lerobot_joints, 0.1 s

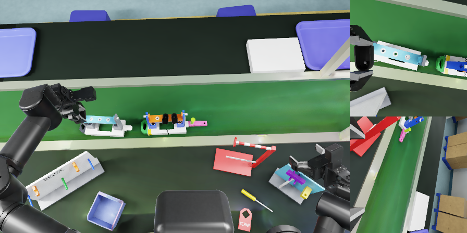R joints 23 -20 -42 -133 1 54 65, 354 -427 252, 75 33 -57, 40 -92 -1, 107. L joints -83 64 -95 -79 15 23 -69, 507 426 224, 5 -16 -99, -98 -20 -2, 45. Camera 76 23 1252, 38 2 -92, 1 -100 -2
{"right_j1.pos": 22.7, "right_j2.pos": -19.7, "right_j3.pos": -42.0, "right_j4.pos": -133.4, "right_j5.pos": 0.7, "right_j6.pos": 54.4, "right_j7.pos": 65.4, "right_grip.pos": 100, "left_j1.pos": -82.8, "left_j2.pos": 63.9, "left_j3.pos": -94.8, "left_j4.pos": -79.1, "left_j5.pos": 15.0, "left_j6.pos": 22.8, "left_j7.pos": -69.2, "left_grip.pos": 42}

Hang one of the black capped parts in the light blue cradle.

{"right_j1.pos": 22.7, "right_j2.pos": -19.7, "right_j3.pos": -42.0, "right_j4.pos": -133.4, "right_j5.pos": 0.7, "right_j6.pos": 54.4, "right_j7.pos": 65.4, "right_grip.pos": 100, "left_j1.pos": -82.6, "left_j2.pos": 61.1, "left_j3.pos": -94.8, "left_j4.pos": -74.8, "left_j5.pos": 14.9, "left_j6.pos": 21.3, "left_j7.pos": -69.7, "left_grip.pos": 0}
